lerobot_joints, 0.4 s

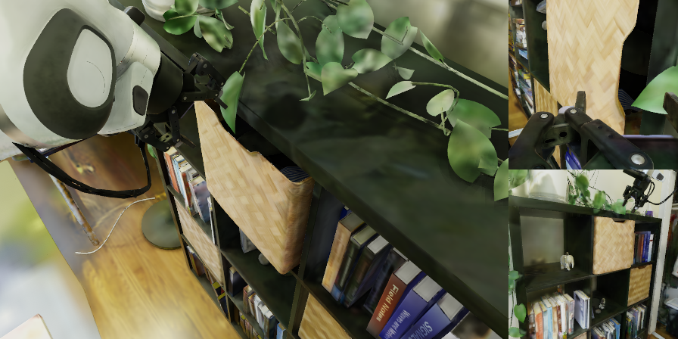R joints 76 -41 -44 -121 -51 113 135, 540 93 499, 54 -2 -84, 84 -3 54, 76. Camera 300 -300 906, 43 50 -75, 75 -66 0
{"j1.pos": 75.9, "j2.pos": -41.0, "j3.pos": -44.2, "j4.pos": -120.8, "j5.pos": -50.6, "j6.pos": 113.0, "j7.pos": 135.4, "grip.pos": 86}

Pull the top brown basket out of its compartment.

{"j1.pos": 76.3, "j2.pos": -39.0, "j3.pos": -50.1, "j4.pos": -126.5, "j5.pos": -57.7, "j6.pos": 124.7, "j7.pos": 139.8, "grip.pos": 55}
